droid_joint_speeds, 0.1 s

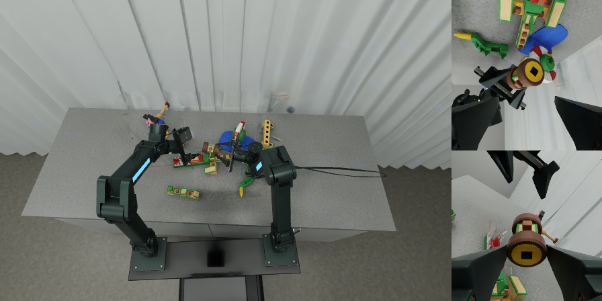R joints 12 123 47 66 -57 134, 402 -18 199, 34 93 -11, 79 -23 57, 51. L joints -9 97 65 -20 44 52, 390 77 258, 30 -75 -59, 95 31 8, 76. Camera -93 -45 1137, 46 -1 -89, -3 -100 -1

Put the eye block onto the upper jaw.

[0.05, -0.31, -0.24, -0.32, 0.39, -0.76, 0.58, -0.84, -0.37, -0.04, -0.21, -1.62, -1.75, 0.04]
